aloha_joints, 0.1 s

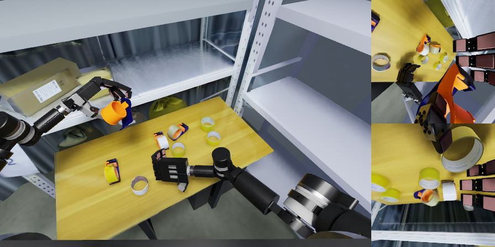R joints 142 -105 -140 -25 -65 -42 24, 570 51 79, 0 31 -95, 74 64 21, 67, tips -32 89 162, -6 169 193, -23 182 161, -22 200 132. L joints 35 49 132 78 35 19 54, 653 280 421, -20 -97 15, -89 24 38, 55, tips -35 -93 158, 5 -179 185, -29 -180 147, -34 -184 109. Torso joints 25. Base. Camera 113 -3 932, 67 -1 -75, -1 -100 1
[0.612, 0.858, 2.303, 1.366, 0.608, 0.323, 0.941, 0.45, -0.035, -0.093, 0.158, 0.005, -0.179, 0.185, -0.029, -0.180, 0.147, -0.034, -0.184, 0.109, 2.482, -1.831, -2.448, -0.440, -1.137, -0.739, 0.414, 0.57, -0.032, 0.089, 0.162, -0.006, 0.169, 0.193, -0.023, 0.182, 0.161, -0.022, 0.200, 0.132, 0.025, 0.000, 0.000, 0.000]

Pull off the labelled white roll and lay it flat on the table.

[0.612, 0.858, 2.303, 1.366, 0.608, 0.323, 0.941, 0.43, -0.035, -0.094, 0.158, 0.005, -0.179, 0.185, -0.029, -0.180, 0.147, -0.034, -0.184, 0.109, 2.498, -1.854, -2.443, -0.356, -1.084, -0.761, 0.340, 0.57, -0.032, 0.089, 0.162, -0.007, 0.169, 0.193, -0.023, 0.182, 0.161, -0.022, 0.200, 0.132, 0.025, 0.000, 0.000, 0.000]
